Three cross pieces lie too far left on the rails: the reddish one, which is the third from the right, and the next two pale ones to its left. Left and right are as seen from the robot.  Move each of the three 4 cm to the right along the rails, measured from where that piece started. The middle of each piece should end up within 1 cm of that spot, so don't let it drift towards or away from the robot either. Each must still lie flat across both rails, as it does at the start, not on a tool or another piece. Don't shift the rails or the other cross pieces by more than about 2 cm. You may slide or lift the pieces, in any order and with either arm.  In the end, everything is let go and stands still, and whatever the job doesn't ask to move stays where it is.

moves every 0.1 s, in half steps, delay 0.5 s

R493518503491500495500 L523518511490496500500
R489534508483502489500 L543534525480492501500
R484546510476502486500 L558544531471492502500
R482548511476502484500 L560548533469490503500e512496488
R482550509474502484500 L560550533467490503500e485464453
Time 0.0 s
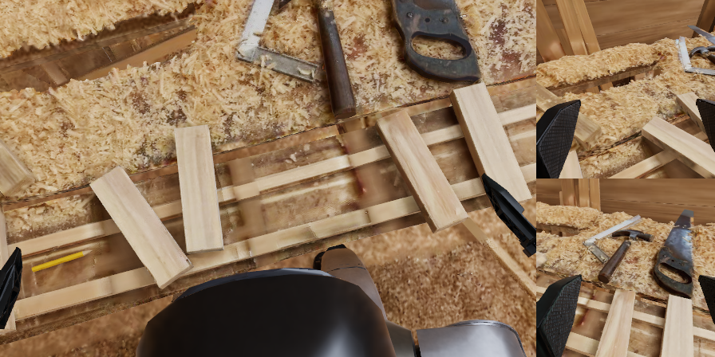C580 R564633284448526581585504553083e562637215 L428634264520524595598496480082e455643203

R484550510474502484500 L562550532469490501500
R484550510474502484500 L574546535472496496500
R484552510474502484500 L579542538475492492500
R482550509476502484500 L576542536475490492500e425480543
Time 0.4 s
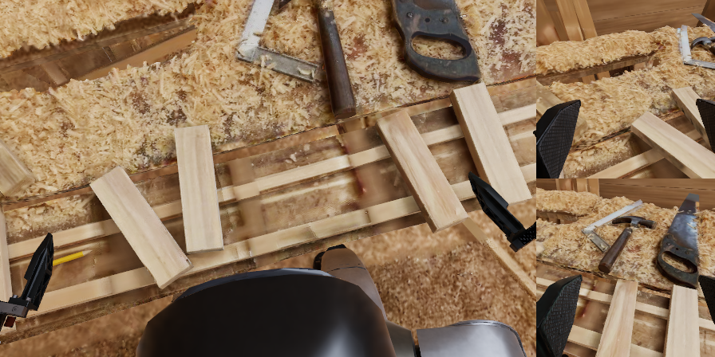C580 R561639286450536579585505552083e563637215 L435639268517534593599493485082e456643201

R484550510476502484500 L572548529473488492500
R484550510474502484500 L569550527471490494500
R485548508474502484500 L566558520464492497500
R485550506474502484500 L564562516462492498500
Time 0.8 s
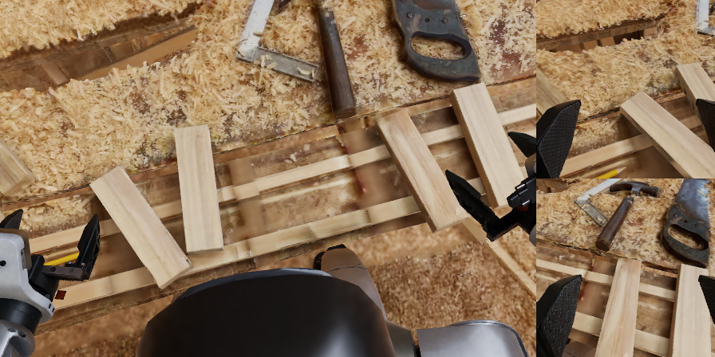C580 R558647288454552572586505551083e565636216 L444648274509554584600496492082e449634195

R485550506474504484500 L564562516464492499500
R489546506476504484500 L560558515466492499500
R493534503483502489500e512496528 L541542508476494500500
R498530502485502490500e509496524 L533532507480496501500
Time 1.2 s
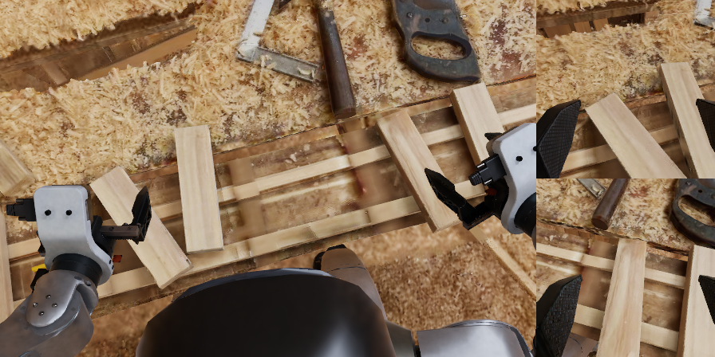C580 R555656290460566564587505549083e568636221 L455655281504564577600493500082e439636207

R490526502487500494500 L529526510484496502500e510504540
R491524505489502494500 L530520515486496500500e508502542
R496520501489502494500 L523520509488496500500
R498514502493502495500 L521514509490496499500
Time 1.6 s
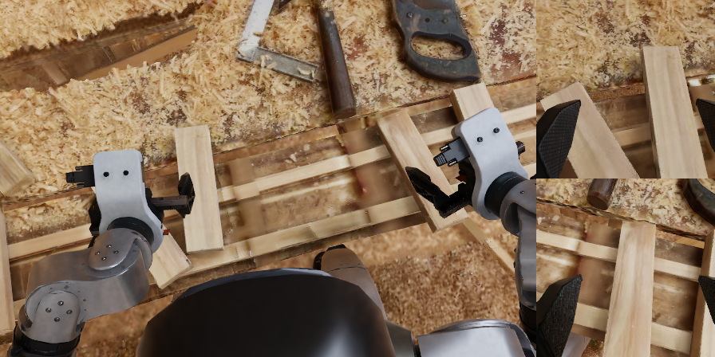C580 R553664291469578554588503547083e570636229 L467665286501578562600493507082e442643224

R498510502495500495500 L517510511494498499500
R499508504497500495500 L515506510496498499500
R501506506497500495500 L511504510e495494519
R503506507497502493500 L508500511498498502500e493492521
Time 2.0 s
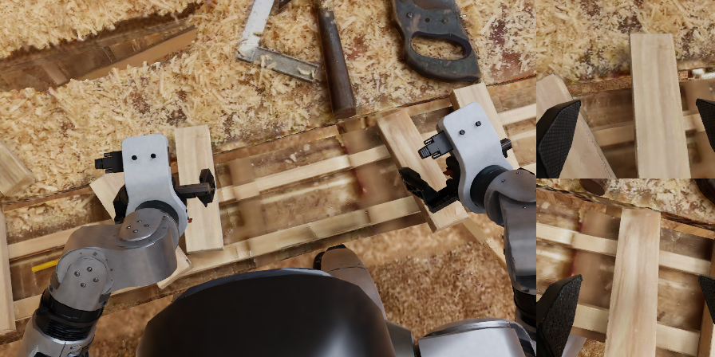C580 R551668292470582548588504547083e571637233 L470668287499583556599494510082e444644230

R503506507497502493500 L509500509
R501504504e507494509 L515502508
R501504504e509492505 L511500508500500500500
R496500501 L504496511
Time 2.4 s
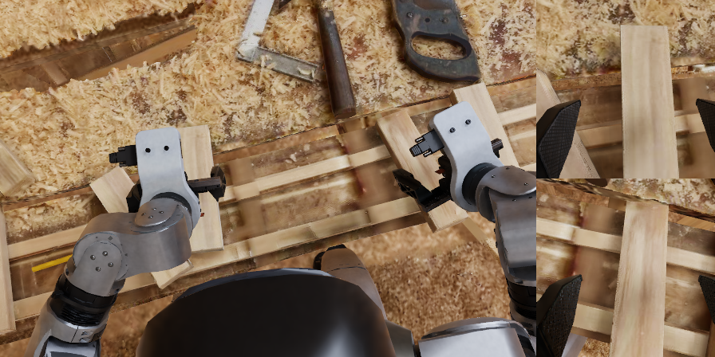C580 R550670291471585545588505547083e570637235 L473671288499586551599494512082e446645234

R499498504 L500494510
R501496506 L501494508
R503496507 L501492508
R503496505 L503492509
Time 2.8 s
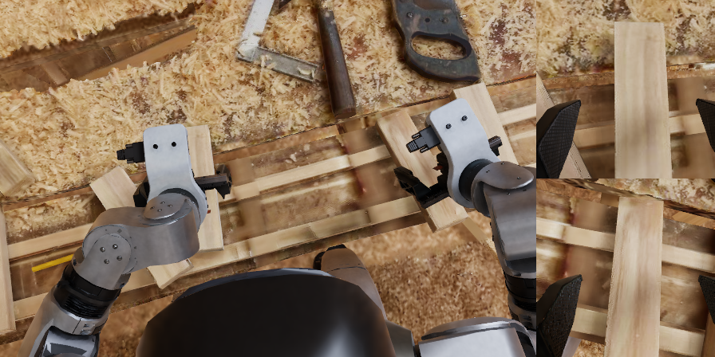C580 R551671292475587543589503546083e570637237 L475672289499587549599495512082e446644236

R501494506 L503492509
R501494506 L501492508e495494507
R501494504 L501492508
R501494504 L501492508
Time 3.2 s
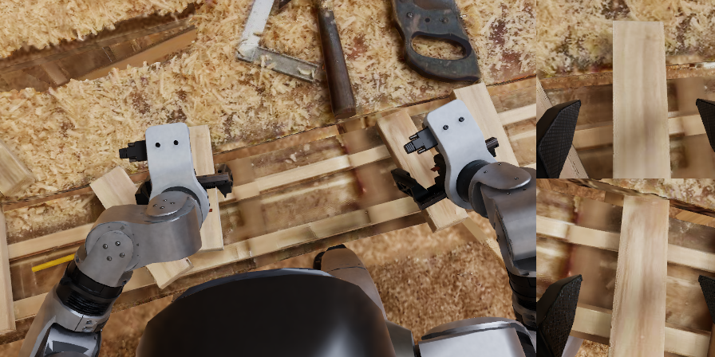C580 R550672292474587543589504546083e571636237 L475673289498588548599495513082e446644236

R501494506 L505490509
R501494506 L503490509
R501496504 L502490510
R501496504 L503490509
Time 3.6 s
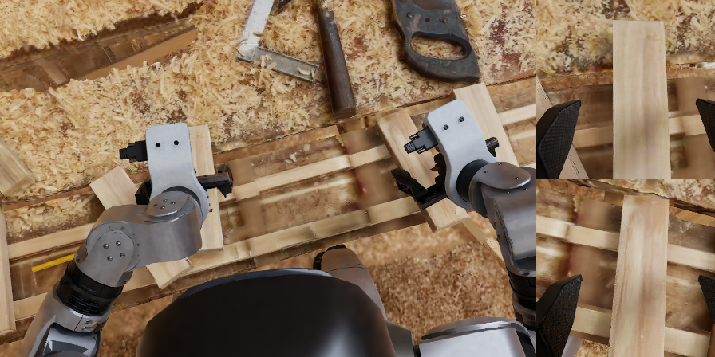C580 R550672292474587543589504546083e571636237 L475673289497588548599496513082e446644236

R501520506502504498500 L505514509504500503500
R501546506502510498500 L507538509503502507500
R501554504502510498491 L503546509502500510492
R505548505503508496491 L501540508503500509492
R503530507503504496489 L501526508503500505489
R501520506502502498493 L501516508504500503493
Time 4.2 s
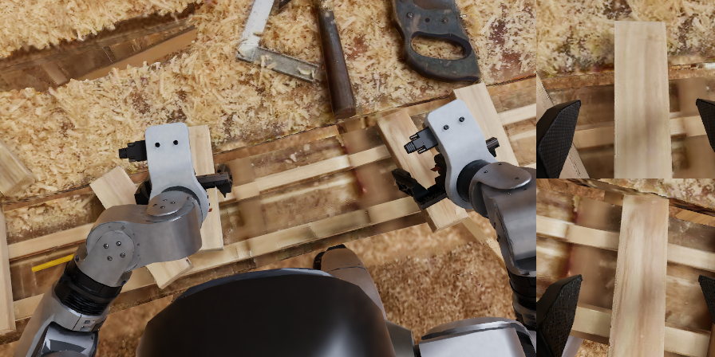C580 R550672292474587543589504546083e571637236 L475673289498588548599496513082e446644236

R501508506502500498460 L501506508504500503460
R501502504502500498461 L501500508504500501461
R501500504502500498476 L501496508504500501475
R500500502502500500485 L503494507504500501484
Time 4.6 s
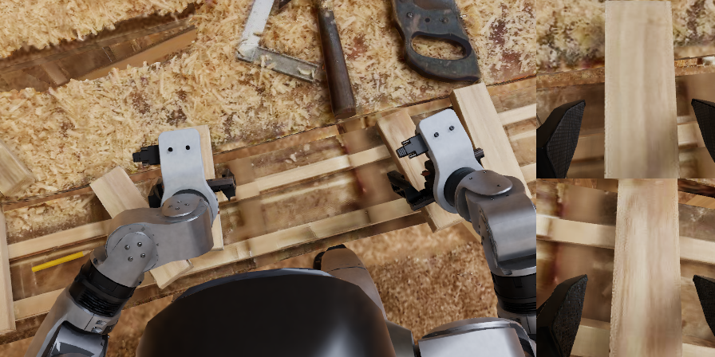C580 R550682291477587544591504540072e568639233 L476682289495588547599500512072e447645235

R500500502502500500485 L501494506504500501484
R500500502502500498485 L501494506504500501484
R502492502 L503488507
R504486503 L505480507
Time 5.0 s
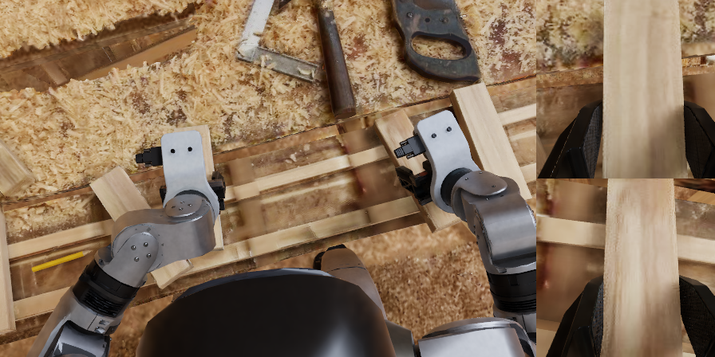C580 R550683292478587544592503540045e568639233 L476683289494588547599500512047e448645235

R517486507500502500490 L521482511
R528488514 L536482516504502499490
R530492515504504501490 L536488516
R520492515 L523492511
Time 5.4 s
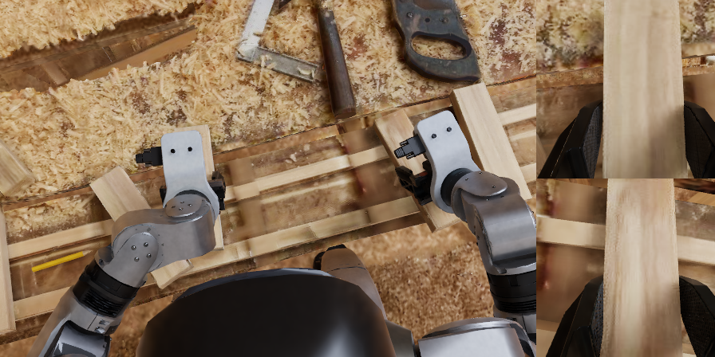C580 R550683292477587544591503540046e568639233 L476683289494588547599500512047e448646235

R518492513504504501490 L518492513
R516492513 L518490515506500501490
R516492513 L516490515506500501490
R514492512 L512490512506500501490
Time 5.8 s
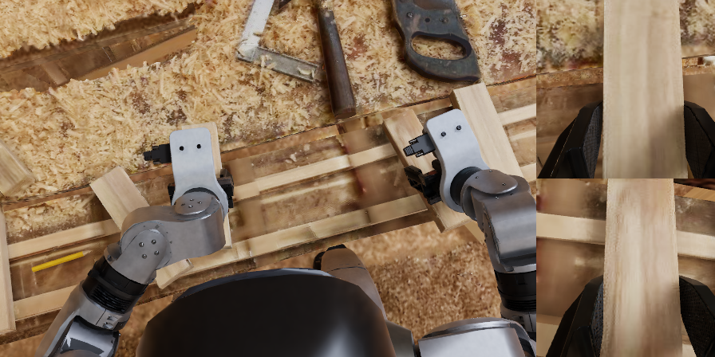C580 R554682292479587544592503539046e569638233 L480682289494588546599500512047e451646237

R512492512504502501490 L512490514506500501490
R512492512 L514490514506500501490
R513492510 L514490514506500501490
R510492512 L512490512506500501490
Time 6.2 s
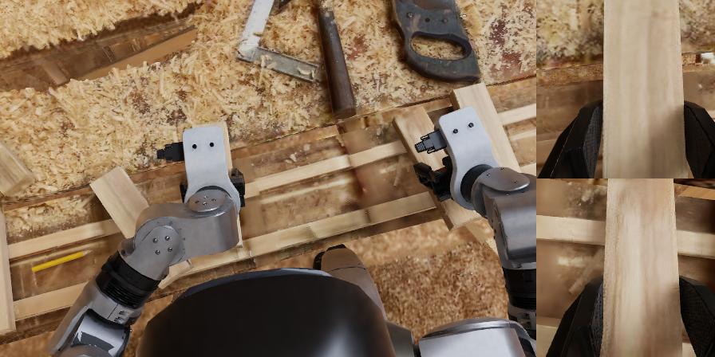C580 R557682293480587544593503537046e570637233 L482682290494589546599500512047e453647238

R506492511 L506488511506502501490
R503492509 L504488513506502501490
R503492509 L504488513506502501490
R503492509 L504488511506500501490
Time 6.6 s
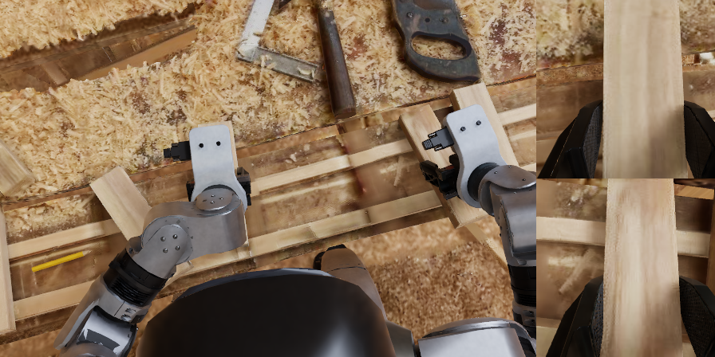C580 R559682293480587544593503536046e571637234 L485682290494589546599500512047e454647239

R503492509 L502490510
R503492509 L504490511506500501490
R503492509 L504490511506502499490
R501494506 L504490511
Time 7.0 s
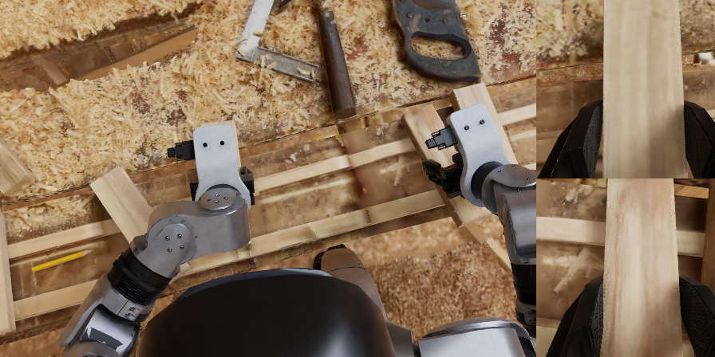C580 R560682294480587544593504536046e571636234 L485682290494589546599500512047e455647239

R501494506 L505490509
R501494506 L503488509
R501494506 L502488510
R501494506 L504488511
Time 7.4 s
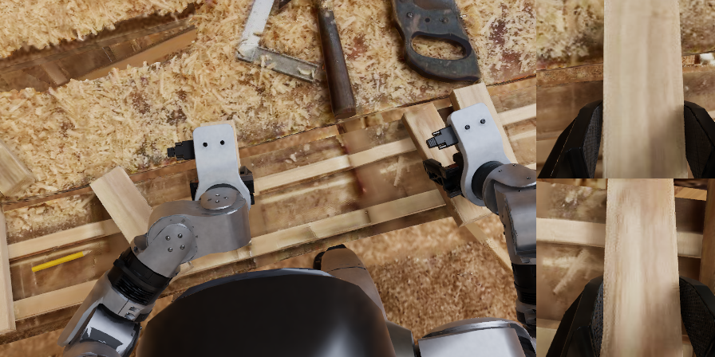C580 R560682294480587545593503536046e571636234 L485682290493588546599501513047e455647239

R501494506 L505490509
R501494506 L503490509
R501494506 L503490509
R499494506 L505488509
R499496504 L505488509
R500496502 L505490509
R500498502 L505490509
L503490509
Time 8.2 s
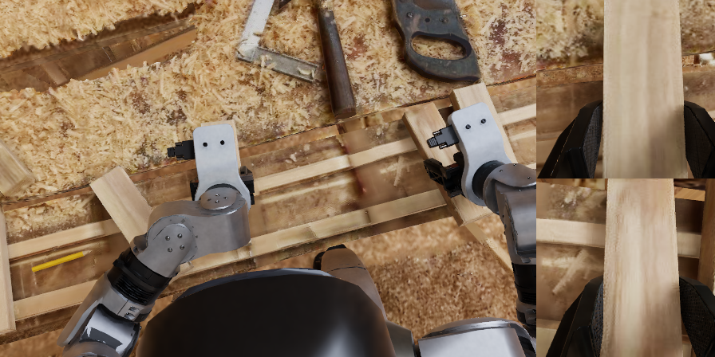C580 R560682294480587545593503536046e571636234 L485682290494588546599501512047e455647239

L502490510
L505488509
R500500498 L505492509
R501502496 L505496507
R501506496 L505498507
R500508498 L505500507
R500506498500502500514 L503498507504500501524
R499508494498502500514 L503494507504500501524
R499506496498502500510 L503494507504500501517
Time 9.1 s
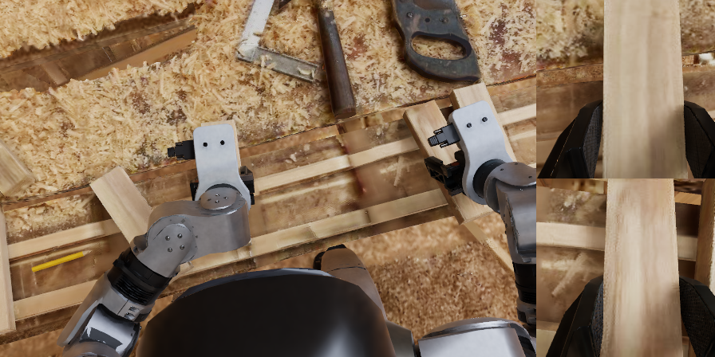C580 R560681295480587546593503536046e571636234 L485682290494588546599500512047e455647239

R501504496 L505494507
R501504496 L505494507
R501504496 L505494507
R499504496 L503492507
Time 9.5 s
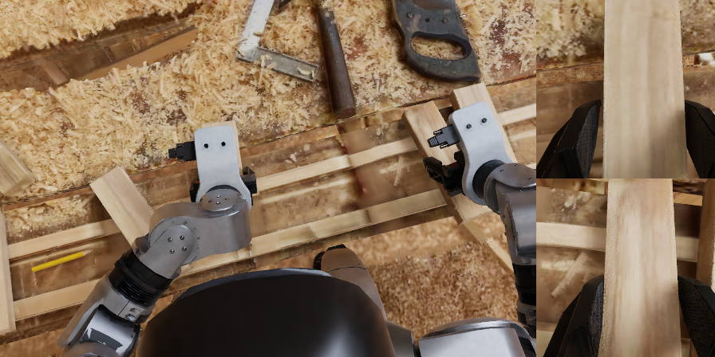C580 R560681295479586546593503536052e571636233 L485683290494588547599501512060e455647239

R498472498 L502460514504500501513
R498440500 L501428520504500501513
R512430516506498503524 L488426510505494497507
R524440528509494505524 L474448486500486498500e407414567
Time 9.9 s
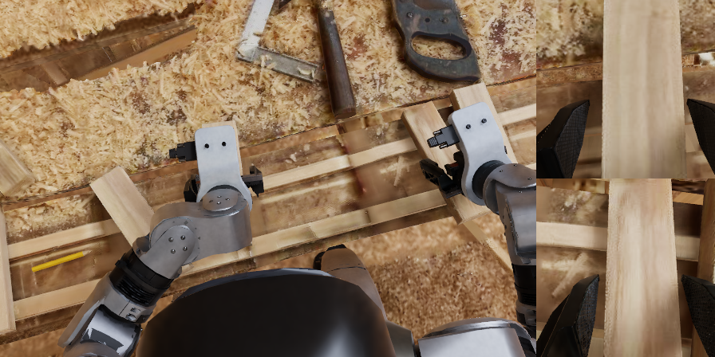C580 R560682295479586546593503536057e571636234 L485683290494588547599501512069e455647239

R535446538513492508513 L465478462497478495500
R538446544517492511500 L462494454495474493500
R531454539515494510500 L469500463497478493500
R533454539515494510500 L463490476503478496500
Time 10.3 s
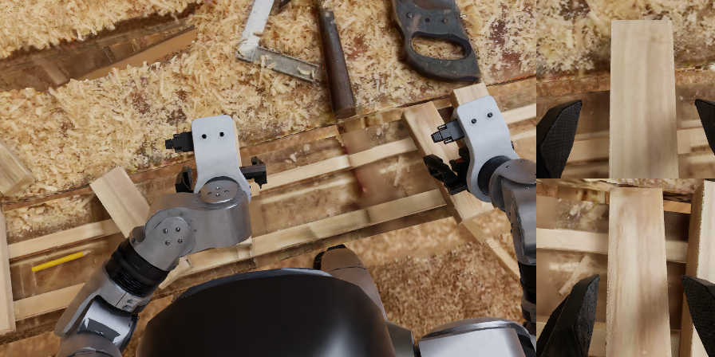C580 R561674296480586547593502537068e573634235 L483674294490586550599503514081e451643244

R536448542517492511500 L457488477504476499500
R535454538515494508500 L460486482506478499500
R523472524509498505500 L461488480504478499500
R511490510 L459490480504478499500
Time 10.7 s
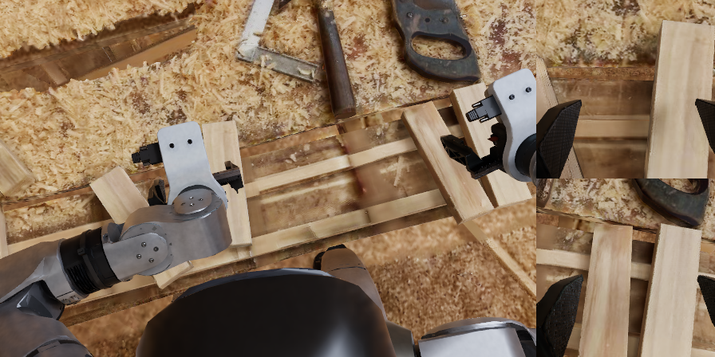C580 R567664303473580553591503542081e578628238 L474673287483588544596504528081e438632249

R508496503 L458488486506480501500
R506496503 L478488497508488499500
R506498501 L484488500508490499500
R506498501 L482490497508490499500
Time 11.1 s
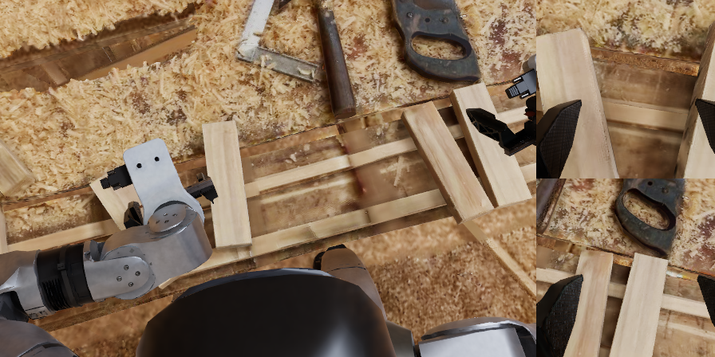C580 R571658308467575557589503546081e580625240 L467673282477588541591505540081e433627248

R506498501 L478490497506490501500
R506498501 L484490500506494499500
R506498501 L490490502506496499500
R506498501 L491490505506496499500
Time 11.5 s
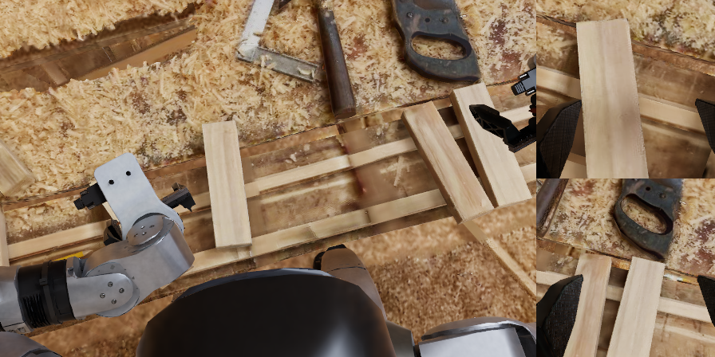C580 R571657309466574558588504547081e580624241 L460672278472588537586506551081e430624244

R504500501 L493490507508496499500
L493490507508496499500
L493488507508496499500
L493488509508496499500
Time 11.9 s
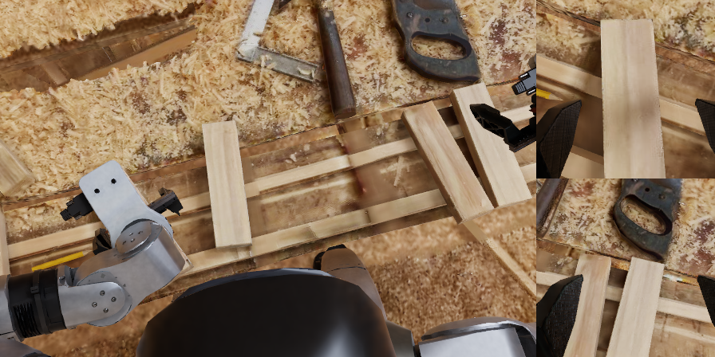C580 R571657309466574558588504547081e580624241 L456672275469588535583507556081e429622242

L497488510508498499500
L500490512508500499500
L502488514508502499500
L502490514508500499500
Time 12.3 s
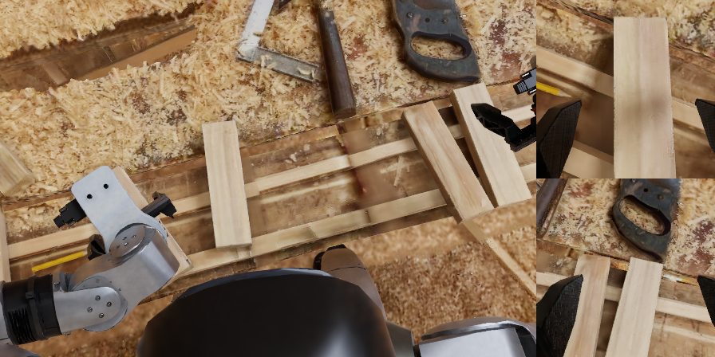C580 R572657309466574558589504546081e580624241 L454672274467588534581508558081e428622241

L502490512508500499500
L502490514508502499500
L502490514508502499500
L502490512506502501500
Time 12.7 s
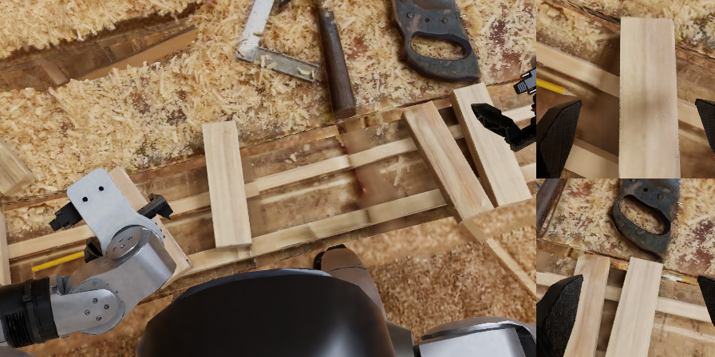C580 R572657309467574558589504546081e580624241 L453672273467588533580508559081e427621240

L502490512506502501500
L502490512506502499500
L502490514508500499500
L502490514508500499500
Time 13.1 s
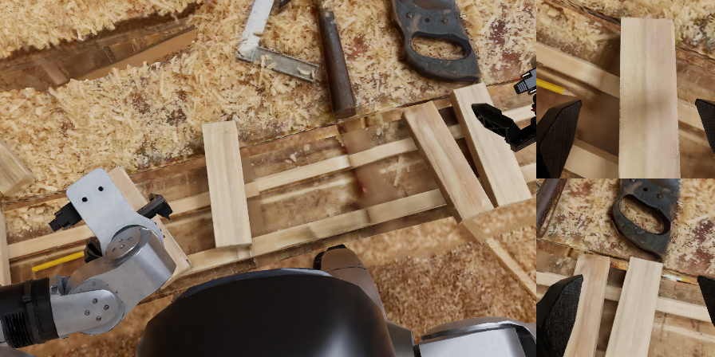C580 R572657309467574558589504546081e580624241 L453672273467588534580507560081e427621240

L504490513506500499500
L502490514506502499500
L502490514506502499500
L504514513506500499500
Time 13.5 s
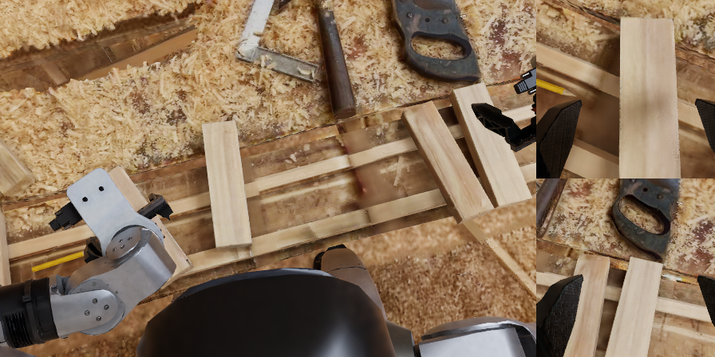C580 R572657309467574558589504546081e580624241 L453672273467588534580508559081e427621240

L508538513508500499500
L504544515508500501492
L500538514508500503492
L498522514508500503490
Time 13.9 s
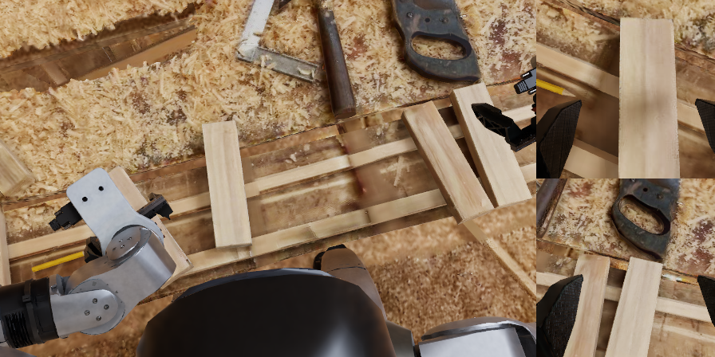C580 R572657309467574558589504546081e580624241 L453672273467588533580508559081e428622240

L498514512508502501493
L498502514508502501460
L500498512506502501461
L502494512506502501475
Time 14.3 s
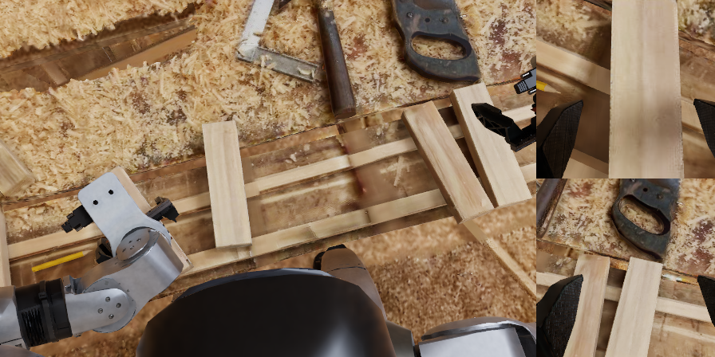C580 R572657309467574558589504546081e580624241 L454679273468589533580507560077e429625240

L502494512506500501482
L500494512506500501482
L502494510506502501482
L502488512506502501490
